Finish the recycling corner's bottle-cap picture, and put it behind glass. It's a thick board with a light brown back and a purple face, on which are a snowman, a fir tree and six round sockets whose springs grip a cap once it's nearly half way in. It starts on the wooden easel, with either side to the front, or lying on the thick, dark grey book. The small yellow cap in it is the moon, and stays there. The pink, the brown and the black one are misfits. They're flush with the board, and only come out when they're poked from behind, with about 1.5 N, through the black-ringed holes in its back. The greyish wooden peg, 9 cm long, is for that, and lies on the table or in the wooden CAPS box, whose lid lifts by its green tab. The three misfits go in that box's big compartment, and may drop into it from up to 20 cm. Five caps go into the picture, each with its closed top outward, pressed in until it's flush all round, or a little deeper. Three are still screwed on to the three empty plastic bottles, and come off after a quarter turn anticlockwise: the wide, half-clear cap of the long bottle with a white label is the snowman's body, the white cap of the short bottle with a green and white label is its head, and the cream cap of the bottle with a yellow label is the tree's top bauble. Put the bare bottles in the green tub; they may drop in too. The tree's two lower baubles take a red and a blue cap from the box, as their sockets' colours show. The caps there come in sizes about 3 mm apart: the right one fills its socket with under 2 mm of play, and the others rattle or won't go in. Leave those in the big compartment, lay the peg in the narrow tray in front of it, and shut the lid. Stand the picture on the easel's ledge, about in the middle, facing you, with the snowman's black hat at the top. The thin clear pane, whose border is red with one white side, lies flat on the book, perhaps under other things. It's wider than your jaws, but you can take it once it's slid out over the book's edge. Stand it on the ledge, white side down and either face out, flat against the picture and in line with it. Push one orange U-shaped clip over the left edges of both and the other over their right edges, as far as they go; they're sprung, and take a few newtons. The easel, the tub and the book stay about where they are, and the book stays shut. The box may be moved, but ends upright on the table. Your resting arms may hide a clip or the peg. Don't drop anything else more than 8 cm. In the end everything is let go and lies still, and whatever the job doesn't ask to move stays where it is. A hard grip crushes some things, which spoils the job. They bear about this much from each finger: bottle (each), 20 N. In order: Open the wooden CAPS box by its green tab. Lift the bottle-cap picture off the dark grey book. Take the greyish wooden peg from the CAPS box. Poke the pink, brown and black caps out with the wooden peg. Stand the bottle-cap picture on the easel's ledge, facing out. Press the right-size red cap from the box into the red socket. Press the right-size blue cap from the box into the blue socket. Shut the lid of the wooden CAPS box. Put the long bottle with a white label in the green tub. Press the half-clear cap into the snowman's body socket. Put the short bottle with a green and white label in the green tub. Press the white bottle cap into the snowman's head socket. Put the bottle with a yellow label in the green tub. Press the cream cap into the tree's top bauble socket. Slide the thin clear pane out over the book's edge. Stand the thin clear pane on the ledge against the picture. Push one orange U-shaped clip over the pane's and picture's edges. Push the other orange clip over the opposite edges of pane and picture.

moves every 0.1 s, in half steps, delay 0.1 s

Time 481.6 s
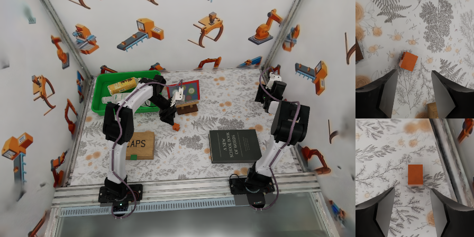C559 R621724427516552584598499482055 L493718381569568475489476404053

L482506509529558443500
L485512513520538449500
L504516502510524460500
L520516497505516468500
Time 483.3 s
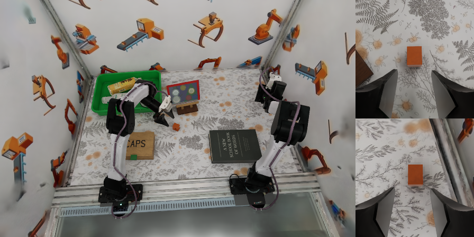C559 R621724427516552584598499482055 L490724384577551462455501411053

hold
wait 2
R508508506 L502504500
R515520513502502500500 L506508500
R515530521 L508514498
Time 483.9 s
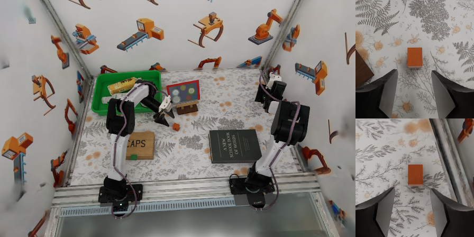C559 R621724427516552584598499482055 L490724384578550462455502411053

R515532527 L510518498
R513518529 L512520501
R513504531508500498500 L512520507
R511498529508500498500 L512520509504496500500
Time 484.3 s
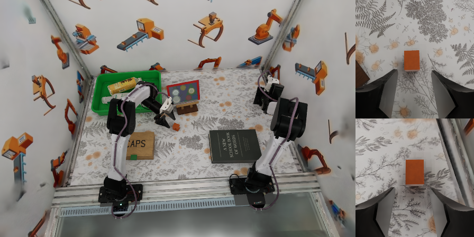C559 R621732428515555582598499482055 L492726382577550460453501412053

R511500527506500498500 L514520509504494500500
R509498520506500498500 L514522509504494500500
R507496516 L516518511504496500500
R507492514506500498500 L513510515506496500500
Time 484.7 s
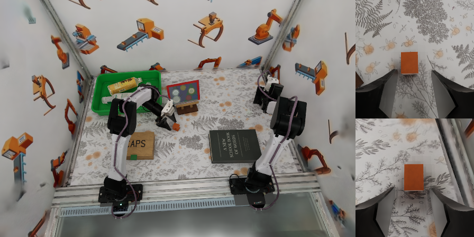C559 R622733429516554582598499482055 L493730380577550460454500411053

R505492514506500498500 L511510513506496500500
R505492514 L512514511504496500500
R505494514 L510516508
R505494512 L512514509
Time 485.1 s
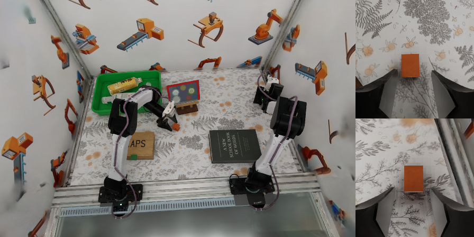C559 R622733430516554583598499482055 L494731380577550460454500411053

R504496508 L508510508
R502496504 L508506510
L505502512
L505500514
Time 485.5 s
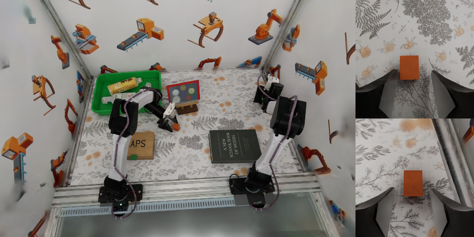C559 R622732431516552584598499482055 L495733380577550460454500411053

L505500512
L505500512
L504500510
L504498506
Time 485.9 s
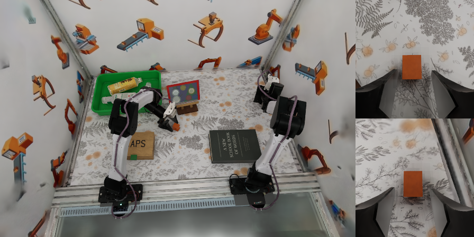C559 R623732431516552584598499482055 L495733380577550461455501411053

L502498504
hold
hold
hold
